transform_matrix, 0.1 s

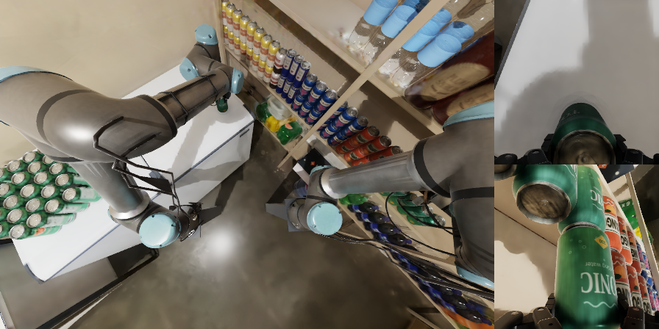R 205 -739 156, 85 3 -53, -3 100 0, 63. L 653 99 94, 0 0 -100, 50 87 0, 63. Camera 80 -1 757, 26 -4 -97, -6 -100 2
right matrix: -0.528 -0.032 0.848 0.205 -0.013 0.999 0.029 -0.739 -0.849 0.004 -0.529 0.156; gripper: 0.063
left matrix: -0.868 0.497 -0.001 0.653 0.497 0.868 -0.002 0.099 0.000 -0.002 -1.000 0.094; gripper: 0.063

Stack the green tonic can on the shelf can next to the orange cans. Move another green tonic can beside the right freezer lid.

right matrix: -0.529 -0.033 0.848 0.206 -0.014 0.999 0.030 -0.738 -0.849 0.004 -0.529 0.156; gripper: 0.029
left matrix: -0.868 0.497 -0.001 0.653 0.497 0.868 -0.003 0.099 0.000 -0.004 -1.000 0.094; gripper: 0.029
